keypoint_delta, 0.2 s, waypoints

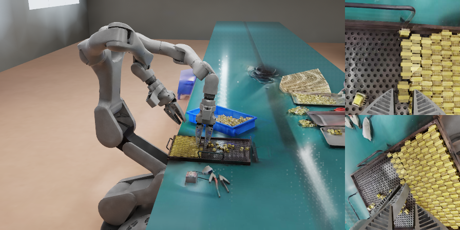R 44 646 1688, 59 80 -8, -64 53 55, 29. L 150 778 1677, -14 97 -19, -98 -11 14, 25. Camera 815, 0 34 94, 100 0 0

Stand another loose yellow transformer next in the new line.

R500500500502498497497503502 L501489501497499500506500499
